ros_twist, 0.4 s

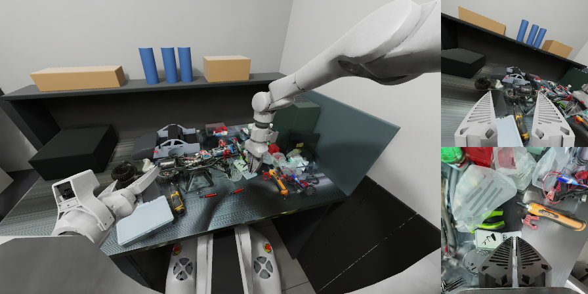R 318 -137 26, -3 5 -100, -86 -51 0, 7. L 115 269 203, 94 3 -34, 14 -94 30, 119. Base. Camera -234 25 566, 81 -2 -59, -2 -100 1

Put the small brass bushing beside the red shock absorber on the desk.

right_twist: {linear: {x: -0.093, y: -0.020, z: 0.028}, angular: {x: 0.11, y: 0.02, z: -0.87}}
right_gripper: {position: 0.002}
left_twist: {linear: {x: 0.000, y: 0.000, z: 0.000}, angular: {x: 0.00, y: 0.00, z: 0.00}}
left_gripper: {position: 0.119}
cmd_vel: {linear: {x: 0.000, y: 0.000}, angular: {z: 0.002}}
